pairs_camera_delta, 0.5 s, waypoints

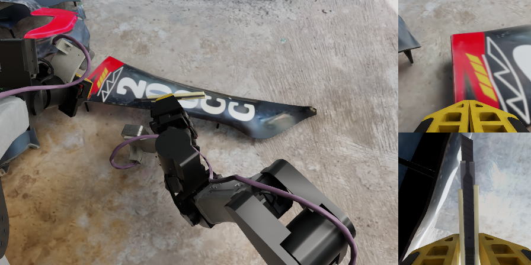R -57 -62 847, -15 -81 57, -31 -51 -80, 15. L -236 -101 882, 39 -25 89, 83 51 -23, 0. Camera 856, 8 -42 -91

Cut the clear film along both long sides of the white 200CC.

R: position x=+10 y=+3 z=+0 rotation rx=+0.0 ry=+0.1 rz=+0.0 grip=-15 | L: position x=-5 y=+24 z=+17 rotation rx=-5.3 ry=-2.2 rz=-1.0
